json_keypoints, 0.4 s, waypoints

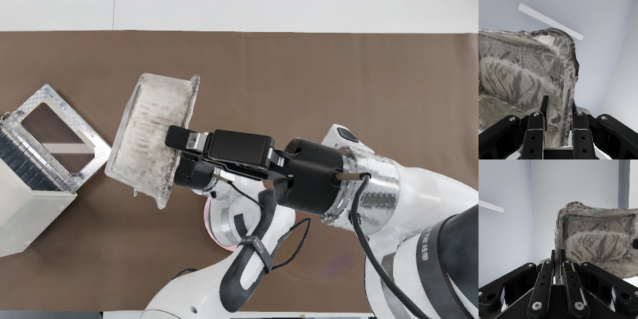R 506 59 568, 25 95 17, -1 17 -98, 10. L 522 169 403, 16 58 80, 28 75 -60, 24. Camera 451 -3 874, 11 1 -99, 0 -100 0
{"right": {"points": [475.1, -55.7, 547.9, 505.8, 56.0, 582.7, 505.6, 61.2, 553.1]}, "left": {"points": [502.5, 99.8, 306.7, 528.1, 185.7, 389.4, 515.8, 152.5, 415.9]}}

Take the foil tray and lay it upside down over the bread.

{"right": {"points": [475.6, -50.6, 557.4, 506.5, 61.1, 592.0, 506.3, 66.2, 562.7]}, "left": {"points": [501.2, 93.0, 295.7, 527.1, 178.7, 378.5, 514.8, 145.7, 404.9]}}
